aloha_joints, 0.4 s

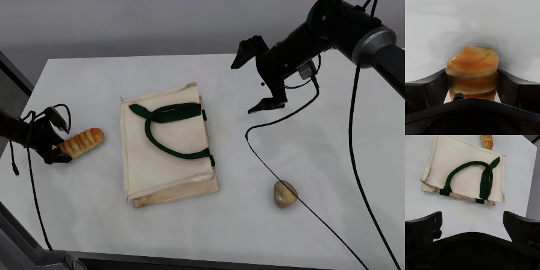R joints 18 124 -108 36 63 72, 416 7 245, 8 60 -79, 86 36 36, 99. L joints 40 137 -93 -18 54 105, 361 542 25, 14 -22 -97, 79 61 -3, 58. Camera 3 -2 733, 51 16 -85, 10 -99 -13
[0.706, 2.384, -1.631, -0.320, 0.951, 1.826, 0.58, 0.313, 2.162, -1.878, 0.632, 1.105, 1.257, 1.00]

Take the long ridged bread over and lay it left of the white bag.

[0.708, 2.396, -1.629, -0.330, 0.938, 1.831, 0.51, 0.313, 2.162, -1.878, 0.632, 1.105, 1.257, 1.00]
